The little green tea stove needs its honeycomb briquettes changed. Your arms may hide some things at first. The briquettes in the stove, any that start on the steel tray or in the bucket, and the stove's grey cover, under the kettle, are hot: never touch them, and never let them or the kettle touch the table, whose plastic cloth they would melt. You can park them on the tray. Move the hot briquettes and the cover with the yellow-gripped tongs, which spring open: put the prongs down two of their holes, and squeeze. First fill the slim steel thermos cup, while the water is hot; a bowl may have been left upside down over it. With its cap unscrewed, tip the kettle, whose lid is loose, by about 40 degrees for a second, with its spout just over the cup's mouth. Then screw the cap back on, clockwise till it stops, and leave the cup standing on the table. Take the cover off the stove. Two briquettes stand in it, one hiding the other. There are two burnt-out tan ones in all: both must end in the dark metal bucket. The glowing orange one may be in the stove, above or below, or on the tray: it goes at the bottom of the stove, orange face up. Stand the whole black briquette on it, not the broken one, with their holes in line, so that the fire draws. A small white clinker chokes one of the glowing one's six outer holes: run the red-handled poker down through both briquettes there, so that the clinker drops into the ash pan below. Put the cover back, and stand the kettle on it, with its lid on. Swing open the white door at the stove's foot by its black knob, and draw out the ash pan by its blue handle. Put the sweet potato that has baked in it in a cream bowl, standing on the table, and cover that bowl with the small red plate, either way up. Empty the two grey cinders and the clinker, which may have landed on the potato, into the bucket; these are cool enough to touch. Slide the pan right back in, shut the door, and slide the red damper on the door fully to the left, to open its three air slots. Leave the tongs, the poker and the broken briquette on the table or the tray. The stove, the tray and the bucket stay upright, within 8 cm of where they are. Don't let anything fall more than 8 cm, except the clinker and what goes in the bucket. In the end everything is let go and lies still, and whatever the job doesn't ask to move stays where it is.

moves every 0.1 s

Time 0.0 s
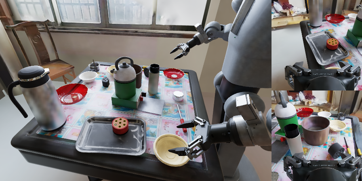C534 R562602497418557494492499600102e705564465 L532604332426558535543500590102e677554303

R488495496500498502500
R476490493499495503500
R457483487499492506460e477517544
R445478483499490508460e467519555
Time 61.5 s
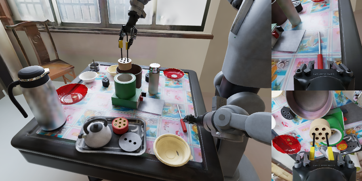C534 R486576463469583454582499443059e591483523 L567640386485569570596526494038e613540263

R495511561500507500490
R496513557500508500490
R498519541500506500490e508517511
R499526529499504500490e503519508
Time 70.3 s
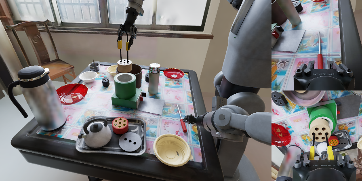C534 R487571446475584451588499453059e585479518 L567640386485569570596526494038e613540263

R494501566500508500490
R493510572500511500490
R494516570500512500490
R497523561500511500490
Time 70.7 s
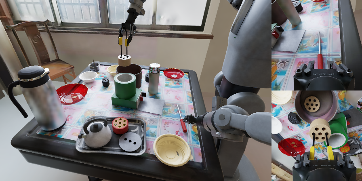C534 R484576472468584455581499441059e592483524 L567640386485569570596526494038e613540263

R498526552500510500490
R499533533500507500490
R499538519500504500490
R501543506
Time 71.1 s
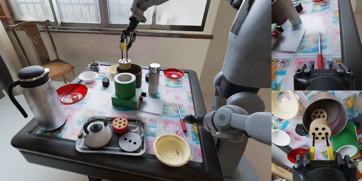C534 R484589484464583458576499435059e593489527 L567640386485569570596526494038e613540263

R501544503
R501544501e490525501
R502544501e491526501
R500533500
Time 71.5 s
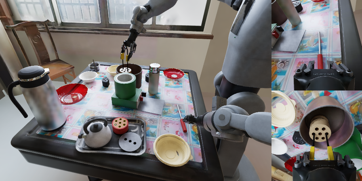C534 R484604484465584458576499435059e590497528 L567640386485569570596526494038e613540263

R500524500
R498510499
R499503500
hold
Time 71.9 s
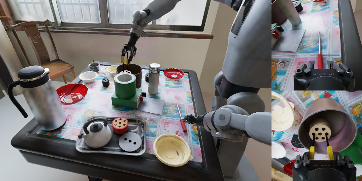C534 R484610485465584458576499435059e588500527 L567640386485569570596526494038e613540263

hold
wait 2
R499499499500500500514
hold
hold
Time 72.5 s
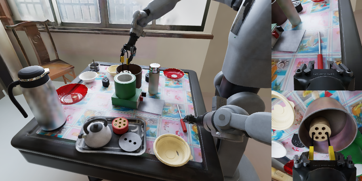C534 R484610484465584458576499435070e588500527 L567640386485569570596526494038e613540263

R501501500500500499491
R501501501500500499489
R500500501500500500491
hold
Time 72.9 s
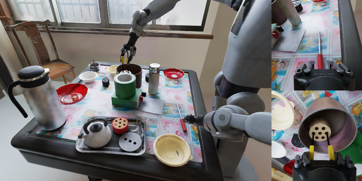C534 R484610484465584458576499435063e588500527 L567640386485569570596526494038e613540263

hold
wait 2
R501488501
R501475500
R499459500
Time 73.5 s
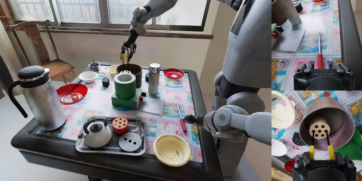C534 R484604485465584458576499435062e590497528 L567640386485569570596526494038e613540263

R499452500
R498449495
R498451489
R499459472500497500500
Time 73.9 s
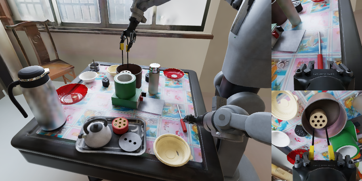C534 R484587483465584458575499434062e594490528 L567640386485569570596526494038e613540263

R499467459500495500500e496489494
R500473442500494500500e489491491
R499476435499494501500
R500479430500493501500
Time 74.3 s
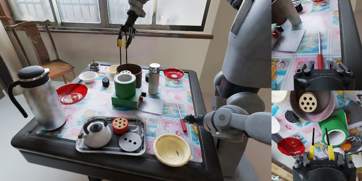C534 R483575460468584456580499440062e589486523 L567640386485569570596526494038e613540263

R501482432500493500500
R501489430500493500500
R500497431500494500500e472487471
R503509431500495499500e469491468
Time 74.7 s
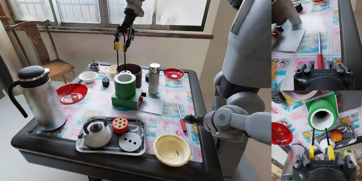C534 R483572433471583453584499446062e579482514 L567640386485569570596526494038e613540263

R502516434501496500500
R502525436501497500500
R504531436500497499500
R504536439e467512462
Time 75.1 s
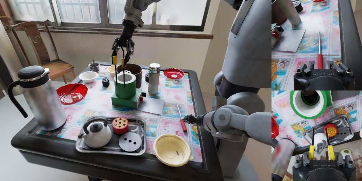C534 R483581407472583452586499449062e566485501 L567640386485569570596526494038e613540263

R502538442e469515460
R502540445501498499500
R502541445
R500535451
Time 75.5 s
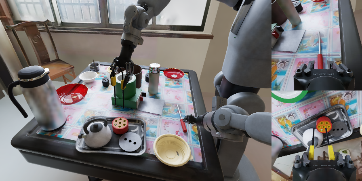C534 R484596386474584452587499450062e555493486 L567640386485569570596526494038e613540263

R501531459500499500500
R500524476
R501520488e494523495
R499511498e498516502
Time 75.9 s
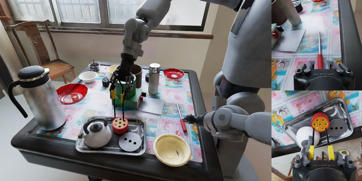C534 R484605377474584452587500451062e551500479 L567640386485569570596526494038e613540263

R500504499
hold
hold
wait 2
R500504500501499499500
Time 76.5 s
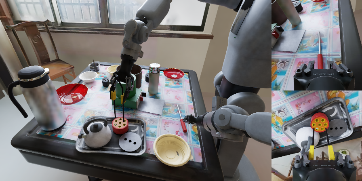C534 R484606377474584452587499451062e551502479 L567640386485569570596526494038e613540263

R500507500503499498500
R500511500
R501513499
R501515500
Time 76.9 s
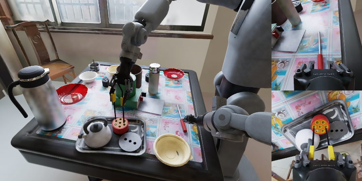C534 R484610377476585454588499452062e550504477 L567640386485569570596526494038e613540263

R501514499
R501518499e499518501
R501523500e499523501
R502524500
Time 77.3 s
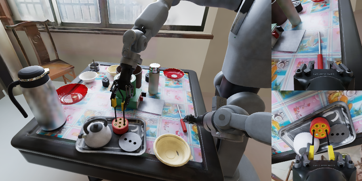C534 R484617377476585454588499452062e549510477 L567640386485569570596526494038e613540263

R500520500
R500512500500500500483
R501506500500500500483
R500501500500500500486
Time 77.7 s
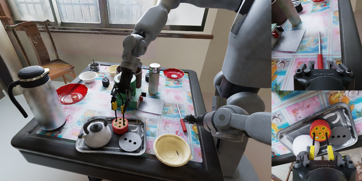C534 R484621377476585454588499452059e549512476 L567640386485569570596526494038e613540263

R500501500500500500486
R500501500500500500486
R500488500
R500476501
R496458511e506479517
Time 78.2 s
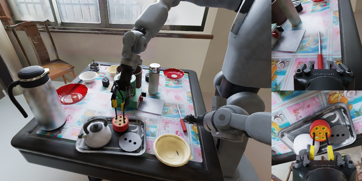C534 R484615378477586454588498452059e550509478 L567640386485569570596526494038e613540263

R493450521e510473523
R489445532
R488444537
R489445541
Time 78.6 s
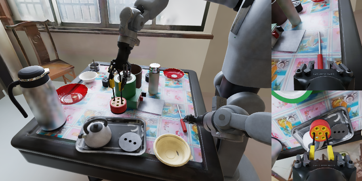C534 R481595391477586454588498452059e555497488 L567640386485569570596526494038e613540263

R489446543500502501490
R494450547e525459523
R497454551500503502490e529459522
R504467558501504501490
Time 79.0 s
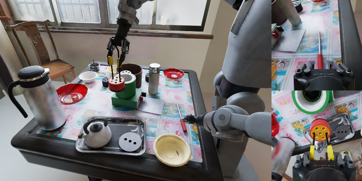C534 R479577410474585454586499449059e565483498 L567640386485569570596526494038e613540263

R512478560501505500490
R516489556501505500490
R517494549500504501490e533483525
R514505534499503500490e522486513
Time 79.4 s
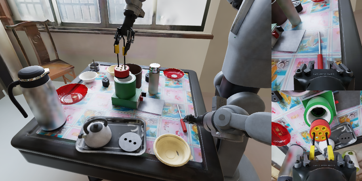C534 R484573431471585456583499444059e577478510 L567640386485569570596526494038e613540263

R511513525
R507517512
R503517504
R501511499e497498495
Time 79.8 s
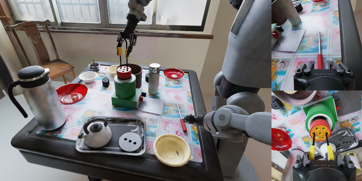C534 R486579436471585456582499443059e579477512 L567640386485569570596526494038e613540263

R501505500e498495495
hold
R500498499
hold
R500498499
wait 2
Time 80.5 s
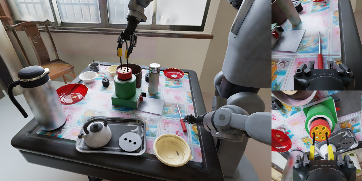C534 R486579436471585457582499443059e579476511 L567640386485569570596526494038e613540263

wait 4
R501500501
R501505501
R500510501e497497495
R500514501e495498494
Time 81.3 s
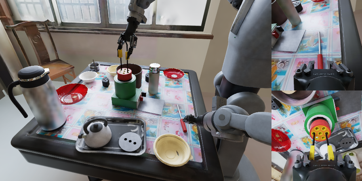C534 R487581436471585456582499443059e578476510 L567640386485569570596526494038e613540263

R501514502
R501520501
R501530502
R504539503
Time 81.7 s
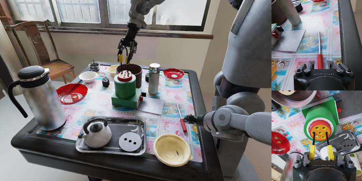C534 R486589436471585456582499443059e576479509 L567640386485569570596526494038e613540263

R502536501
R501536501
R501536501
R501528502
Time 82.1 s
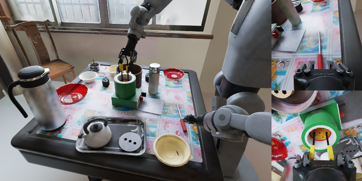C534 R487602436471585456582499443059e572485509 L567640386485569570596526494038e613540263

R501521501
R501511501
R501506501
R501503501
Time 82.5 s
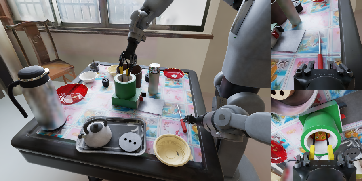C534 R487605436471585456582499443059e571487508 L567640386485569570596526494038e613540263

R501502501
R501502501
R500502501
R500502501
R501502501
R501502501
R501502501
R501502501
R501502501
R500502501
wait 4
R501500500501501500514
R501500500
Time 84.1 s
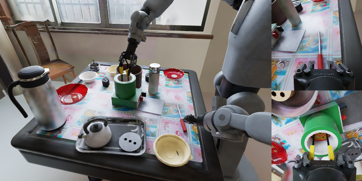C534 R487606436471586457582499442061e570488508 L567640386485569570596526494038e613540263

hold
R499499499499500500491
R499499499499500500489
R499499500500500500491
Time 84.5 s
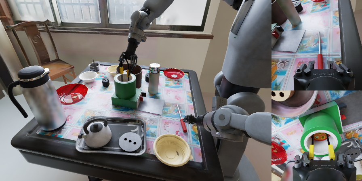C534 R487606436471586457582499442063e571487508 L567640386485569570596526494038e613540263

hold
hold
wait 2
R499487500
R499474500
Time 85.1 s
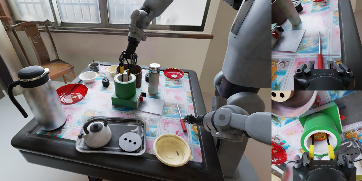C534 R487603436471586458582499442062e571486508 L567640386485569570596526494038e613540263

R498461499
R499457499
R499455500
R499455500e516482504
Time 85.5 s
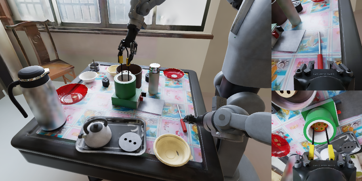C534 R487587436471586458582499442062e576478509 L567640386485569570596526494038e613540263

R500458501
R501461502
R507476512
R513489522500501501500
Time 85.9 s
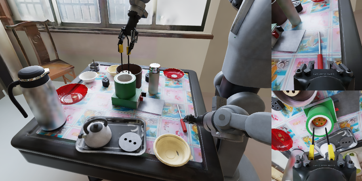C534 R488574439471586457582499442062e584473512 L567640386485569570596526494038e613540263

R526505539500503500500
R535512549500504500500e542500529
R540516555499505500500e548504531
R540516555500504500500
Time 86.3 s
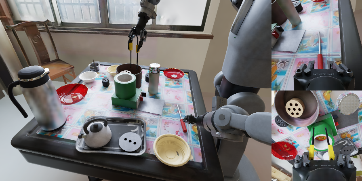C534 R501579459468586459578500438062e600474523 L567640386485569570596526494038e613540263

R540516555499505499500
R540516554499505500500
R539519554499506500500
R539522552499506500500
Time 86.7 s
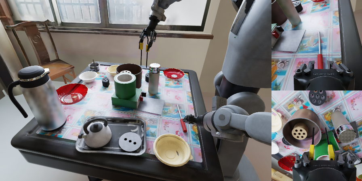C534 R517586482465586462574500433062e620481534 L567640386485569570596526494038e613540263

R534527546499507500500
R530531540499508500500e545538514
R523535530499509500500e533535510
R517537521498509500500
